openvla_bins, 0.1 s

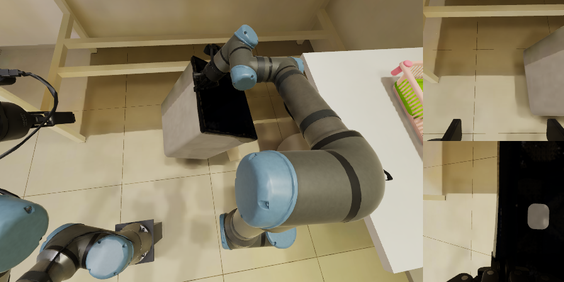R -66 -235 774, -58 29 76, 80 6 59, 8. L -414 -58 456, -12 -16 98, 99 -9 11, 88. Camera 512, 6 -35 -93

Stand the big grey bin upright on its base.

116 129 128 129 134 131 1 128 128 128 128 128 128 255
